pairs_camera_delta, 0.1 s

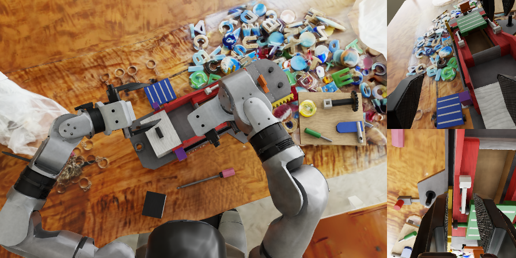R 76 -25 738, 1 22 97, -48 -85 20, 23. L -87 -51 705, 84 -31 45, 28 95 14, 70. Camera 846, 0 -23 -97

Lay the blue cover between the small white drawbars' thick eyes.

R: position x=-1 y=+1 z=-6 rotation rx=+0.1 ry=-1.0 rz=-0.1 grip=+1 | L: position x=-6 y=-16 z=-4 rotation rx=-0.8 ry=-1.5 rz=-0.7
